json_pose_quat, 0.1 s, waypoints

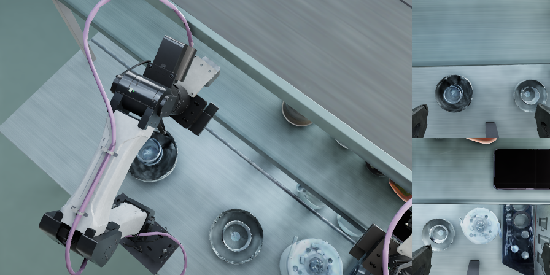R 275 -241 554, 44 0 -90, 3 -100 1, 90. L 273 242 550, 44 -2 -90, -2 -100 1, 90. Camera 44 13 1305, 24 20 -95, 64 -77 0
{"right": {"position": [0.275, -0.241, 0.554], "rotation": [0.001, 0.974, 0.014, 0.226], "gripper": 0.090}, "left": {"position": [0.273, 0.242, 0.550], "rotation": [0.006, 0.974, -0.007, 0.225], "gripper": 0.090}}

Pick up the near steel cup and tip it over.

{"left": {"position": [0.270, 0.246, 0.540], "gripper": 0.050}}
